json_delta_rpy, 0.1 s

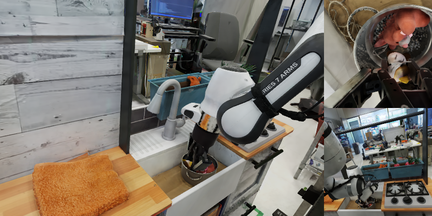R 649 -45 57, 10 7 -99, -89 45 -6, 37. Camera 314 394 519, 69 -57 -44, -58 -80 13

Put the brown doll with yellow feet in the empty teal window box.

{"arm": {"position": {"x": -1.5, "y": -1.2, "z": 4.3}, "grip": 0.00}}
